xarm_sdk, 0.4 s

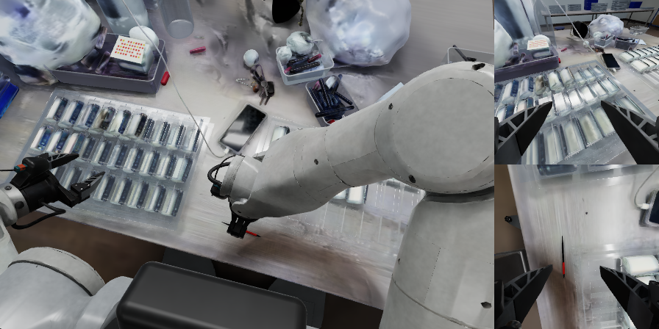R 251 23 83, 2 8 -100, 99 -14 1, 80. L 249 413 153, 75 -28 -60, -35 -94 0, 80. Camera 89 -17 815, 36 9 -93, 24 -97 0
right.set_servo_cartesian([250.9, 22.9, 82.8, 179.4, -5.0, 81.8])
right.set_gripper_position(850)
left.set_servo_cartesian([249.5, 413.1, 153.1, -179.7, -53.3, -21.0])
left.set_gripper_position(850)

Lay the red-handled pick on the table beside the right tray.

right.set_servo_cartesian([217.3, 17.6, 59.8, 180.2, -0.3, 83.8])
